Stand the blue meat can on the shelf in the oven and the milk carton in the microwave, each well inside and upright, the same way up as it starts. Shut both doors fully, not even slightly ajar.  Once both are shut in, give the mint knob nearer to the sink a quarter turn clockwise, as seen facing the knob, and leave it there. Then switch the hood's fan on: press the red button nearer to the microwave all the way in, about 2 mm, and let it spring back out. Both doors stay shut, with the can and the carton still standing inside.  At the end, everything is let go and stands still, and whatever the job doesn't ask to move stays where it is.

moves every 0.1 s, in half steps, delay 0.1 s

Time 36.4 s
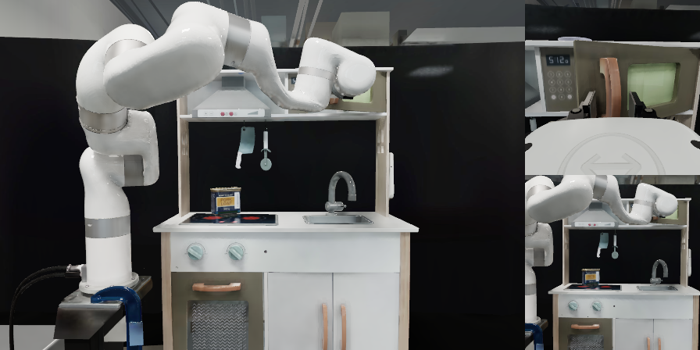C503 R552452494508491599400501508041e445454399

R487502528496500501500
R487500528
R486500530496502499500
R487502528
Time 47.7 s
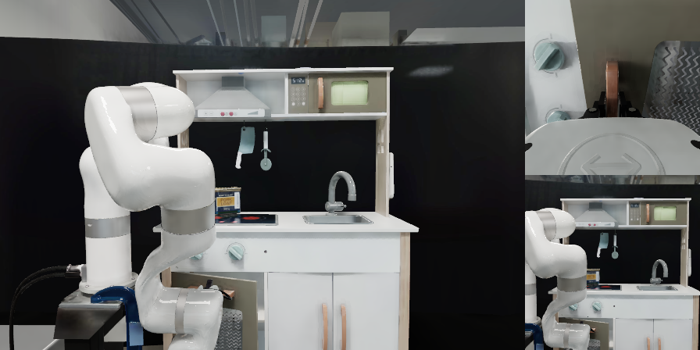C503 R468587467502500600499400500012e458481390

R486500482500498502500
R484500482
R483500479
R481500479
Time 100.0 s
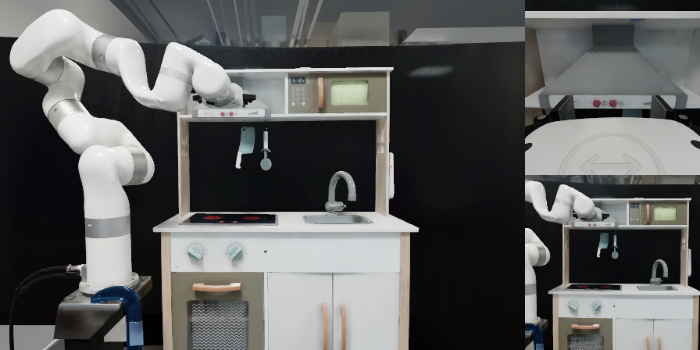C503 R476458505504500600400500504088e373444468

done
